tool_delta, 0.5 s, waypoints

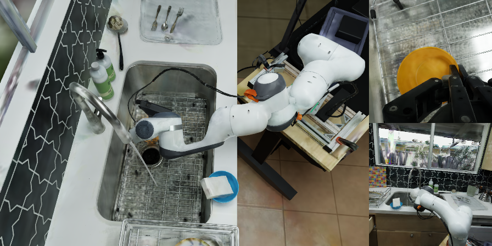R -139 1280 651, 2 87 49, 94 15 -30, 6. Camera 1346, 0 89 46, 100 0 0

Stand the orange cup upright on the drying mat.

R661497354478506537494
